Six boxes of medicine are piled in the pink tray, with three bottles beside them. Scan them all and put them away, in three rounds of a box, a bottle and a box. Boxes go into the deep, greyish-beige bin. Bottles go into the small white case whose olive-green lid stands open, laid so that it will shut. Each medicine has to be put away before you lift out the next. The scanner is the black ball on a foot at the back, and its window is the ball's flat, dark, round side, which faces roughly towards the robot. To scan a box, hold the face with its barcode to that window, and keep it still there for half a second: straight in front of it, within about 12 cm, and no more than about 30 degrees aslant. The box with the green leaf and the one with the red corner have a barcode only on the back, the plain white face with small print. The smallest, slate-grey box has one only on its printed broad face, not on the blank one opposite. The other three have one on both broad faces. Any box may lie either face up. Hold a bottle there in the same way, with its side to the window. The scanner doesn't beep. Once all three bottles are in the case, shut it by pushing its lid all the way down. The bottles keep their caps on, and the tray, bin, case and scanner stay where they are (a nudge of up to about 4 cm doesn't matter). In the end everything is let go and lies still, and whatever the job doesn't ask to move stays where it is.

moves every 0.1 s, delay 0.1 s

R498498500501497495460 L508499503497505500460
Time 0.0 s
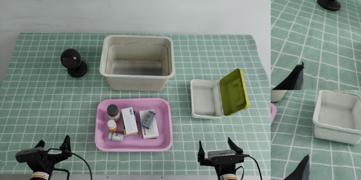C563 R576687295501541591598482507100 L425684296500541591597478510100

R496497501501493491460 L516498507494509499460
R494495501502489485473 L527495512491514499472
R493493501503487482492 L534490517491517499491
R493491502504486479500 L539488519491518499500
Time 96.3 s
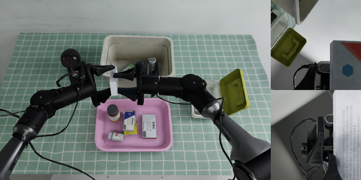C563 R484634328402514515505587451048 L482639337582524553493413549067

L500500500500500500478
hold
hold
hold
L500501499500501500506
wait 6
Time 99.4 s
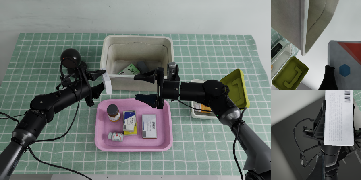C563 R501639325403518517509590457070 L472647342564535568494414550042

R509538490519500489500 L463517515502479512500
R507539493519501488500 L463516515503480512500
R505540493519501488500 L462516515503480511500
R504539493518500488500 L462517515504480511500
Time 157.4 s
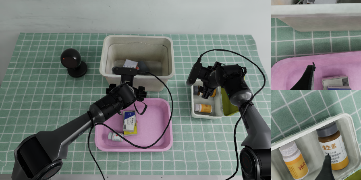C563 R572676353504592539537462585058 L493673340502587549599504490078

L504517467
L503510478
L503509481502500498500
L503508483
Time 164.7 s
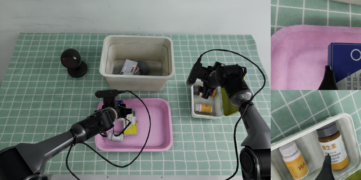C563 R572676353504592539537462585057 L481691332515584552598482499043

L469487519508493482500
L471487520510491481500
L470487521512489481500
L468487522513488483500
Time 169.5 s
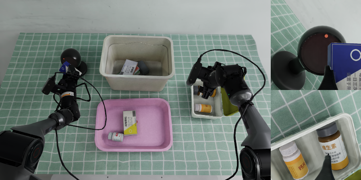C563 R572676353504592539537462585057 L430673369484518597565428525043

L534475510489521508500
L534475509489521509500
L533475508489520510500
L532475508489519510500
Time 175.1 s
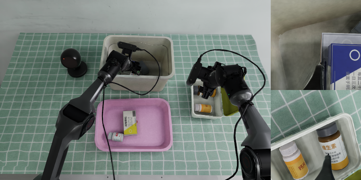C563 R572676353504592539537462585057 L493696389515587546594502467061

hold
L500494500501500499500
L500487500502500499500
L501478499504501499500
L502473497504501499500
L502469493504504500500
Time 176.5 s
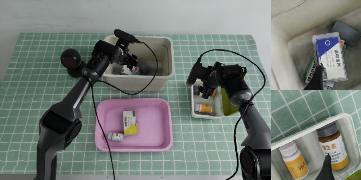C563 R572676353504592539537462585057 L492667378524584549586505449061

L494489462496518507500
L495496459496519508500
L495502457495519509500
L495509457495520509500
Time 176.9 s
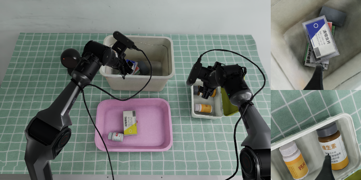C563 R572676353504592539537462585057 L489661366526587542574510434061

L496513457494520509500
L497517457494520509500
L498519456494519508500
L498522457495519507500
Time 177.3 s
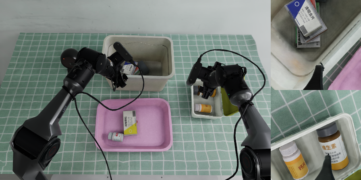C563 R572676353504592539537462585057 L485663353525591532558512420061

L498524458495519507500
L499526461495518506500
L499526463496518505500
L499526464496518504500
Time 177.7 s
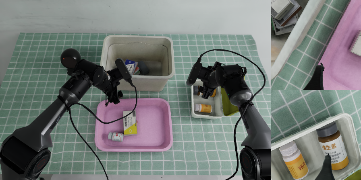C563 R572676353504592539537462585057 L483670339523595522541511409061

L499526464496518504500
L499526464496517504500
L499526463496517504500
L498526464496517504500
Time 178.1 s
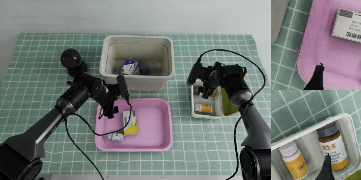C563 R572676353504592539537462585057 L480677327521597513524508403061

L498526464496517503500
L500519475497512502500
L500518478498510501500
L501516479498510501500
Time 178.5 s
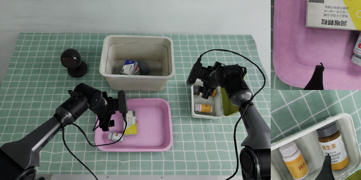C563 R572676353504592539537462585057 L478683317518598506508504400061

L500517478498510501500
L501514482498508501500
L501512485498507501500
L502511487498506501500
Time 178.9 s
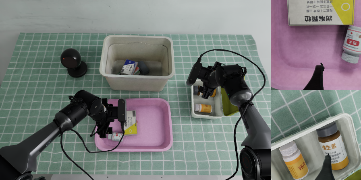C563 R572676353504592539537462585057 L477686311517599503500503400061

L501511488498506501500
L501511488498505500500
L501510489499505500500
L502509489499505500500
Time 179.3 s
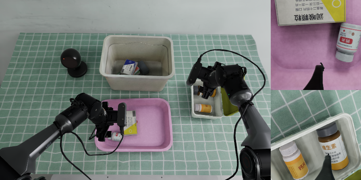C563 R572676353504592539537462585057 L476688308516599500496501400061

L502509489498505501500
L502508491498504500500
L502507494499503500500
L502506495
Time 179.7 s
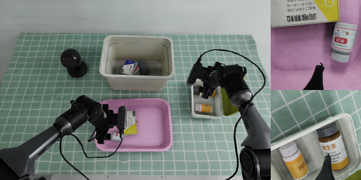C563 R572676353504592539537462585057 L476689306515599499492500400061

L502505496
L502505496
L502505496
L502504497
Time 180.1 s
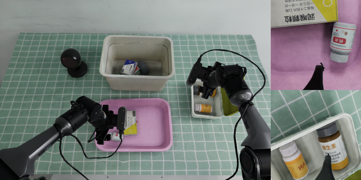C563 R572676353504592539537462585057 L476690306515599499491500400061

L501503498
L501502499
hold
hold
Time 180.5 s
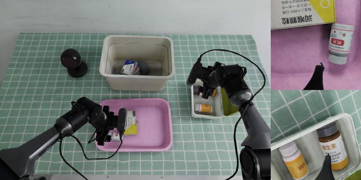C563 R572676353504592539537462585057 L477690305516599499491500400061

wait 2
L501509500499503498500
L501517500499505496500
L502527500499507495500
L502532501499507494500
L501524502499505496500
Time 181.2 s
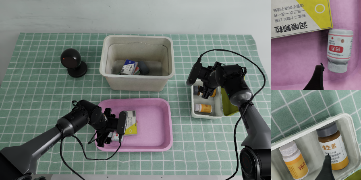C563 R572676353504592539537462585057 L478696304520598497484500401061

L501521502500503497500
L501520502
L501520501
L500514501
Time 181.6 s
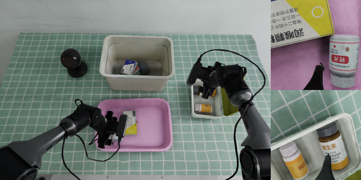C563 R572676353504592539537462585057 L479703304524597496480501402061

L500512501
L500511501
L500512500
L499510500
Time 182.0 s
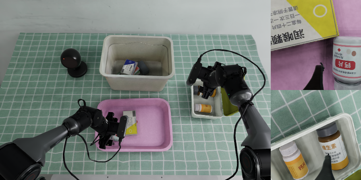C563 R572676353504592539537462585057 L479706304524597496480501402061

L499509500
L500510500
L500511500
L500509499
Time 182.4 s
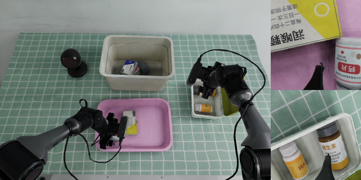C563 R572676353504592539537462585057 L479709305524597496480501402061

L500505499
L499503499
L499503499
L499503499
L499503499
L499502499
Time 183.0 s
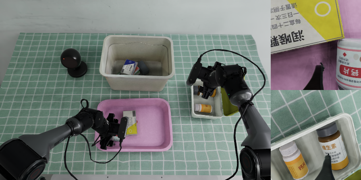C563 R572676353504592539537462585057 L479710305524597496480501402061

hold
hold
hold
L500500500499500500468
L500500500499500500468
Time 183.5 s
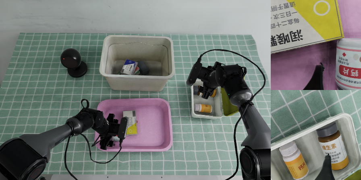C563 R572676353504592539537462585057 L479711304524597495480500402055

L500500500500500500481
L500499501500500500495
L500499501500500500495
L500499500500500500495
L501499501500500500505
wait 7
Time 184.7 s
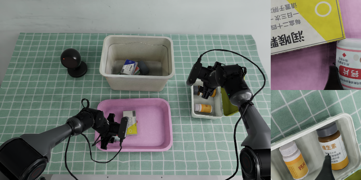C563 R572676353504592539537462585057 L479711305524597495480500402035

hold
L499490499
L499481499
L494471504504497500500
L489464510509495499500
L482467518514491499500
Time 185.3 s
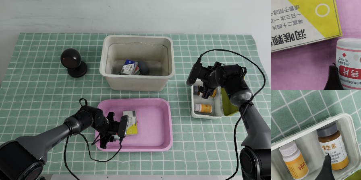C563 R572676353504592539537462585057 L479705305524597497481502402035

L477472524518489499500
L474480528520487499500
L474485530522487498500
L474488532523486498500
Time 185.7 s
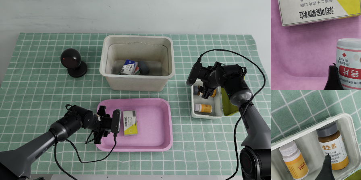C563 R572676353504592539537462585057 L472697312524596516492519402035

L474489533523486497500
L473489535524487496500
L473489535524488495500
L473488536525489494500
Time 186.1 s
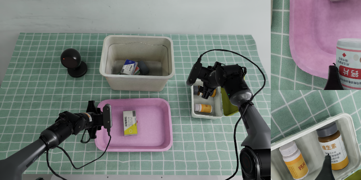C563 R572676353504592539537462585057 L464696322522589541506541409035

L473486537525490494500
L473486536524491493500
L472486535523492492500
L471488534521493491500
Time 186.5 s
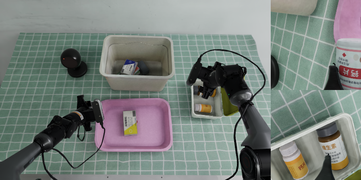C563 R572676353504592539537462585057 L455693334521574564520561423035

L472490532518495488500
L474490530517497487500
L475490528517498486500
L475489527516500486500
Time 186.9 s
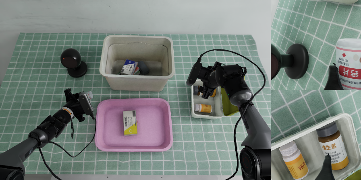C563 R572676353504592539537462585057 L444691345522558578532572438035

L475488526516501486500
L475487526516502486500
L476484527516502486500
L485485519512502489500
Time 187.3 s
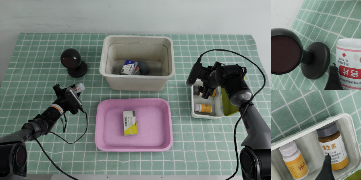C563 R572676353504592539537462585057 L434690354527543586543575449035

L487486516511502490500
L487487515510503490500
L486488515510502490500
L490488511509502492500
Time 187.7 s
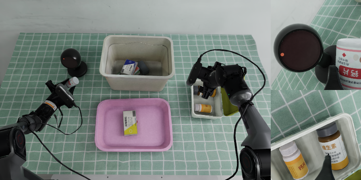C563 R572676353504592539537462585057 L428688360532531590550575456035

L493489508508502493500
L494490507507502494500
L495491506506502494500
L495491506506502495500
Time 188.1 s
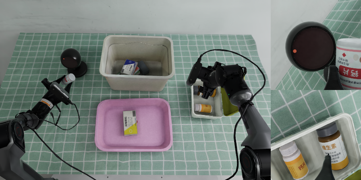C563 R572676353504592539537462585057 L425687363534524591554574461035

L495491505506502495500
L495491505505502495500
L496491505505502495500
L498491503504502495500
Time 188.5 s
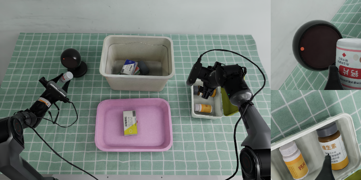C563 R572676353504592539537462585057 L422686365535519592556574463035

L500492501504502496500
L502493499503501497500
L502493499503501498500
L502494499502501498500
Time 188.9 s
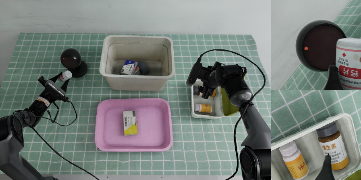C563 R572676353504592539537462585057 L422686366536517592558573464035

L502494499502501498500
L502495499
L501496499
L501498499
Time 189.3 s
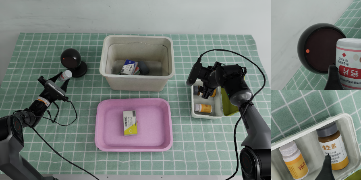C563 R572676353504592539537462585057 L422685366537515592559573464035

hold
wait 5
L509499496496497501500
L517499492492495502500
L526500489487491503500
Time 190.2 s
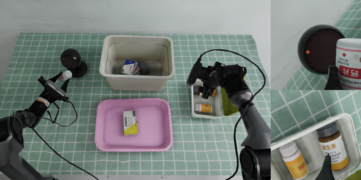C563 R572676353504592539537462585057 L423684365536517592559572464035

L531502487483489504500
R492498496502496498500 L533502484481488504500
R484496492504491496500 L533503482480489503500
R474494488506485494500 L532503481480490502500
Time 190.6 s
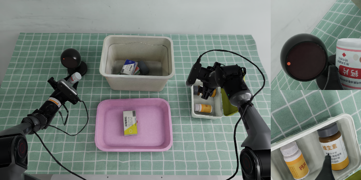C563 R571676353504592540535462585057 L435683361526533591559569458035

R469492487508482493500 L533503480479492502500
R467491486510479492500 L533501479478495500500
R466491486510479492500 L535498480478497499500
R466491485511479492500 L536495480479498497500
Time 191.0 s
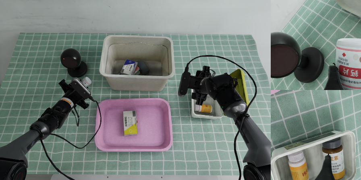C563 R561674348501588547515453587057 L446683354519553583560560448035

R478494491507486494500 L525497486485498497500
R490496496504492497500 L513498492492499498500
R498498500502497499500 L505499497496499499500
L502498499
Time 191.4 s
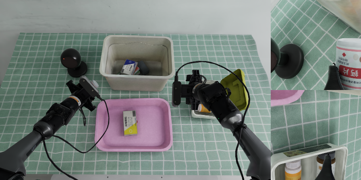C563 R553672345498585553498447585057 L453682350519564574562551440035

L503497500
L503497501
L502497501
L501498500
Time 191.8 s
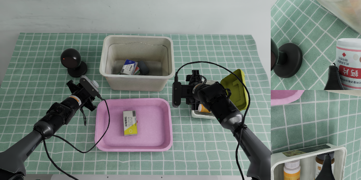C563 R553672345498584554497446584057 L453682350518565574563550440035

hold
hold
hold
hold
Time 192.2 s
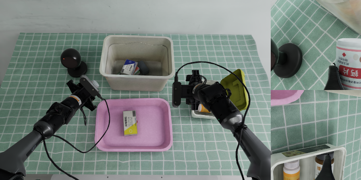C563 R553672345498584554497446584057 L453682350518565573563550440035

L508499496498501499500
L516498491495501497500
R493498497502496498500 L525497486491502495500
R485497493504491496500 L531497484488504493500
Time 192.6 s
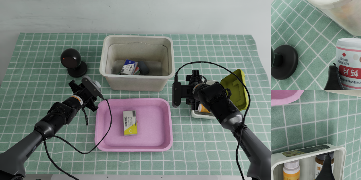C563 R553671345498584554497446584057 L457681348520567571563547438035

R476495488507485495500 L535497483485506491500
R469493486508482494500 L537497482484508490500
R467492484509480493500 L537497483484510488500
R466492484510480493500 L537499484483511488500
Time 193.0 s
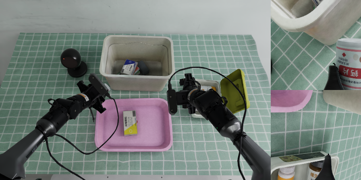C563 R546670341493580559481441578057 L468678343532574559563530428035

R466492484510480493500 L536502485483512488500
R466492484510479493500 L534503486483512487500
R466491483510479493500 L532504487484512486500
R466491483510479493500 L531503488485513486500
